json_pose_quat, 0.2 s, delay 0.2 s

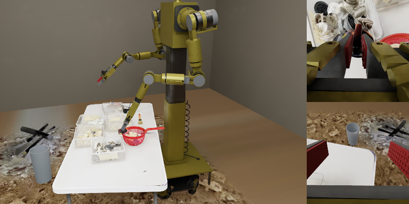R 560 -438 228, 73 -4 -69, -1 -100 5, 83. L 462 368 161, 44 -12 -89, -34 -94 -5, 12. Base. Camera 671 1882 884, -24 -91 -34, -97 26 0
{"right": {"position": [0.560, -0.438, 0.228], "rotation": [0.024, 0.918, 0.005, 0.396], "gripper": 0.083}, "left": {"position": [0.462, 0.368, 0.161], "rotation": [0.018, 0.957, -0.175, 0.232], "gripper": 0.012}, "base": [0.000, 0.000, 0.000]}

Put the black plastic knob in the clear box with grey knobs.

{"right": {"rotation": [0.024, 0.918, 0.006, 0.395]}, "left": {"position": [0.481, 0.383, 0.147], "rotation": [0.001, 0.957, -0.129, 0.259], "gripper": 0.000}}
